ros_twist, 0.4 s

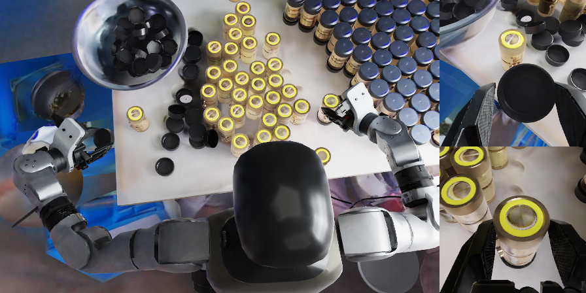R 316 -196 75, 68 48 -56, 57 -82 -1, 41. L 248 328 122, 56 -60 -57, -72 -69 2, 46. Camera -40 78 949, 29 -1 -96, -5 -100 -1

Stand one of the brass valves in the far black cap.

right_twist: {linear: {x: -0.011, y: -0.011, z: -0.006}, angular: {x: 0.15, y: -0.20, z: -0.01}}
right_gripper: {position: 0.022}
left_twist: {linear: {x: 0.000, y: 0.000, z: 0.000}, angular: {x: 0.00, y: 0.00, z: 0.00}}
left_gripper: {position: 0.033}
